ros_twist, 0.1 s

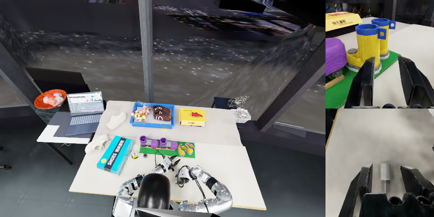R 209 -107 40, -14 68 -72, 98 21 1, 37. L 332 -104 82, 67 -74 -2, -74 -67 0, 27. Camera -85 -15 1019, 67 5 -74, 11 -99 3

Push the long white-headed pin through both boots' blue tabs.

right_twist: {linear: {x: -0.002, y: 0.001, z: -0.050}, angular: {x: -0.13, y: -0.02, z: -0.01}}
right_gripper: {position: 0.036}
left_twist: {linear: {x: 0.000, y: 0.000, z: 0.000}, angular: {x: 0.00, y: 0.00, z: 0.00}}
left_gripper: {position: 0.028}
